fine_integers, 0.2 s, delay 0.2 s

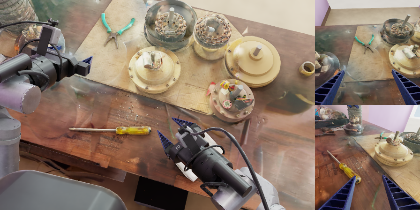R 407 -92 103, 56 77 -30, 82 -57 6, 59. L 538 218 207, 81 -13 -57, -14 -99 3, 103. Camera 128 -125 972, 36 8 -93, 22 -98 0
40701,-9165,10336,-19268,-10534,-14536,5870,53753,21780,20687,27003,-1692,14051,10340

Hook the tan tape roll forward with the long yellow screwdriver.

40216,-6324,8322,-17219,-13976,-12039,5382,53753,21780,20687,27003,-1692,14051,10340
